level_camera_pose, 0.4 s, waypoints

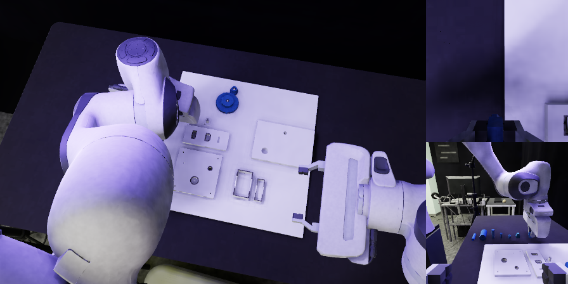R 164 596 110, -93 31 20, 21 0 98, 77. L -131 749 333, -1 100 1, 98 1 -21, 11. Camera 807, 0 94 33, 100 0 0
R541649278407531520521500598077 L467687333499600501598501479011

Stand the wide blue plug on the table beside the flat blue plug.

R541649278407530520521500598078 L455689335500600500598500480000
